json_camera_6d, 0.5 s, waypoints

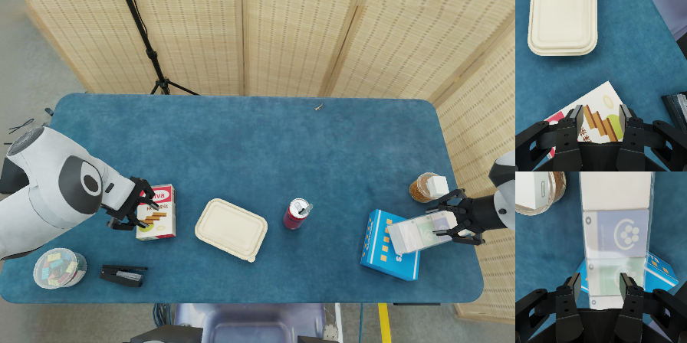R 473 131 721, -40 31 86, 19 95 -26, 46. L -289 114 720, 29 51 81, -41 83 -37, 41. Camera 840, 2 -40 -92
{"right": {"position": [0.473, 0.131, 0.721], "rotation": [0.897, -0.062, 0.438, 0.191, 0.947, -0.257], "gripper": 0.046}, "left": {"position": [-0.289, 0.114, 0.720], "rotation": [0.864, 0.223, -0.451, -0.409, 0.833, -0.372], "gripper": 0.041}}

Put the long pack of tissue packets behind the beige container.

{"right": {"position": [0.524, 0.144, 0.733], "rotation": [0.918, -0.116, 0.378, 0.224, 0.940, -0.258], "gripper": 0.045}, "left": {"position": [-0.289, 0.114, 0.720], "rotation": [0.864, 0.224, -0.451, -0.410, 0.833, -0.372], "gripper": 0.042}}
